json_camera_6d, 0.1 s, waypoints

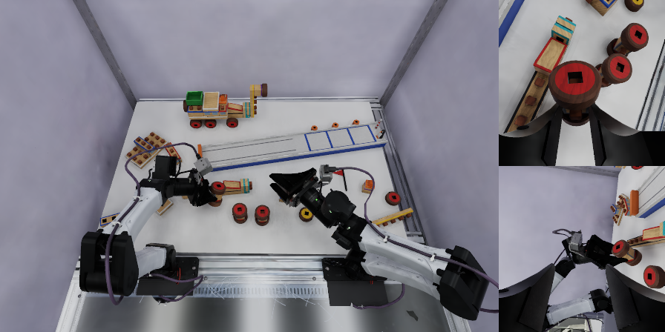R 78 44 805, -65 -65 39, 9 44 89, 65. L -126 98 942, 82 4 57, 44 61 -67, 31. Camera 960, -2 -51 -86
{"right": {"position": [0.078, 0.044, 0.805], "rotation": [0.754, -0.616, 0.226, 0.092, 0.440, 0.893], "gripper": 0.065}, "left": {"position": [-0.126, 0.098, 0.942], "rotation": [0.371, -0.795, -0.480, 0.435, 0.605, -0.666], "gripper": 0.031}}

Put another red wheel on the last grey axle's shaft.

{"right": {"position": [0.078, 0.044, 0.805], "rotation": [0.751, -0.619, 0.229, 0.087, 0.437, 0.895], "gripper": 0.066}, "left": {"position": [-0.117, 0.112, 0.929], "rotation": [0.272, -0.558, -0.784, 0.121, 0.828, -0.547], "gripper": 0.000}}
